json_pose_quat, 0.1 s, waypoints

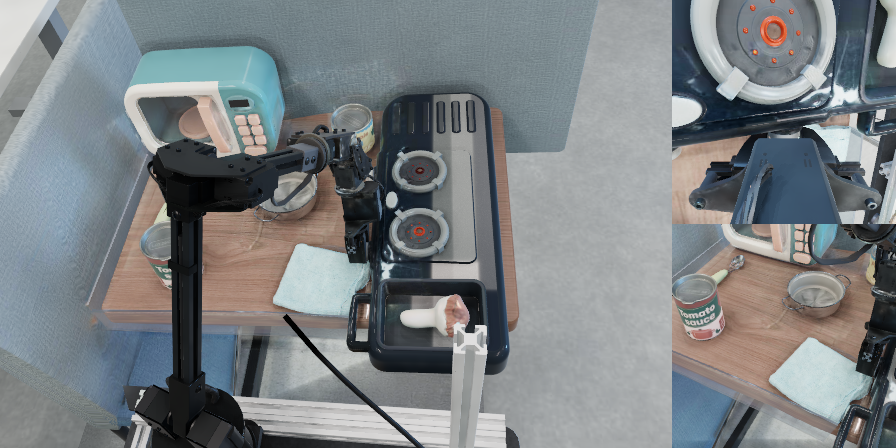R 288 -147 32, -35 -6 -93, -94 2 35, 27. Camera -205 -248 744, 59 15 -79, 8 -99 -13
{"arm": {"position": [0.288, -0.147, 0.032], "rotation": [0.149, 0.691, -0.700, -0.103], "gripper": 0.027}}

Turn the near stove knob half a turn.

{"arm": {"position": [0.284, -0.147, 0.034], "rotation": [0.032, 0.695, -0.718, 0.018], "gripper": 0.024}}
